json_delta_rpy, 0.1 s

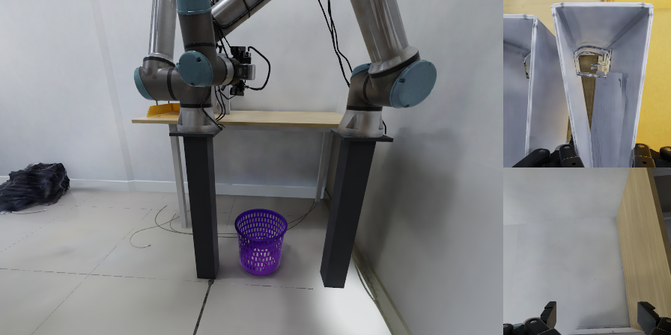R 14 116 207, 95 -31 5, 7 5 -100, 87. L 680 402 316, 9 3 -100, -2 100 2, 48. Camera -804 40 149, 94 6 -35, 7 -100 1

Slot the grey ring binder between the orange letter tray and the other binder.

{"right": {"grip": 1.00}, "left": {"position": {"x": -0.1, "y": 0.0, "z": 0.4}, "grip": 0.72}}
